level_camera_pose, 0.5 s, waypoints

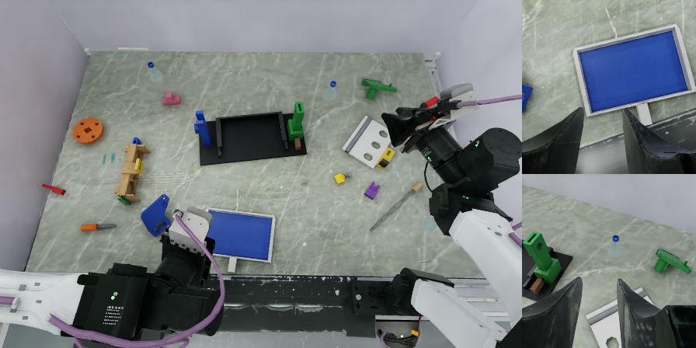R 280 503 352, -41 3 91, 91 -1 41, 33. L -119 588 97, 26 60 75, 94 2 -34, 36. Camera 720, 0 92 39, 100 0 0
R570626338459503591591499541033 L470647274526560575594502466036

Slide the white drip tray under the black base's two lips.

R575622333438500578578500562033 L483661261508571569599500488036
